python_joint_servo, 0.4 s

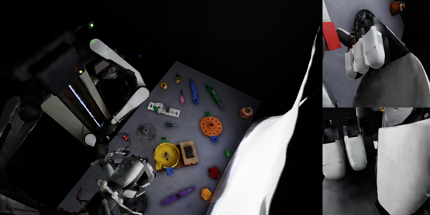R joints 16 -56 82 -113 77 0, 463 -118 291, 36 28 -89, 17 -96 -23, 42, tips 9 103 79, 8 36 85, 20 74 15, 38 74 5, 55 71 -2. L joints 28 -123 68 102 73 19, 352 -119 61, 35 36 -86, 72 -69 1, 16, tips 24 -91 73, 22 -47 75, 18 -72 14, 37 -71 3, 52 -70 -7. Camera 555 -161 951, -28 41 -87, 83 56 0
right.servo_j([0.278, -0.980, 1.429, -1.974, 1.337, 0.001])
right.gripper.move(0.042)
right.move_thumb(0.009, 0.103, 0.079)
right.move_index(0.008, 0.036, 0.085)
right.move_middle(0.020, 0.074, 0.015)
right.move_ring(0.038, 0.074, 0.005)
right.move_little(0.055, 0.071, -0.002)
left.servo_j([0.488, -2.151, 1.180, 1.773, 1.273, 0.326])
left.gripper.move(0.016)
left.move_thumb(0.024, -0.091, 0.073)
left.move_index(0.022, -0.047, 0.075)
left.move_middle(0.018, -0.072, 0.014)
left.move_ring(0.037, -0.071, 0.003)
left.move_little(0.052, -0.070, -0.007)

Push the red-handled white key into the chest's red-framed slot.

right.gripper.move(0.049)
right.move_index(0.008, 0.037, 0.085)
left.servo_j([0.492, -2.131, 1.179, 1.777, 1.248, 0.322])
left.gripper.move(0.000)
